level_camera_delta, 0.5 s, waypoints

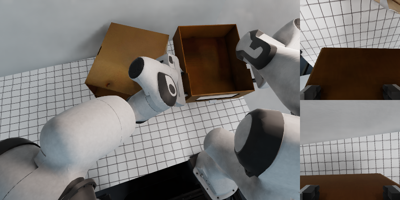R 429 713 411, -7 100 5, 13 6 -99, 78. L 137 706 346, 64 75 18, -12 -13 98, 78. Camera 998, 0 93 36, 100 0 0

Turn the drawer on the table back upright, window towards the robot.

R482543486489497494500 L546519494494497499501
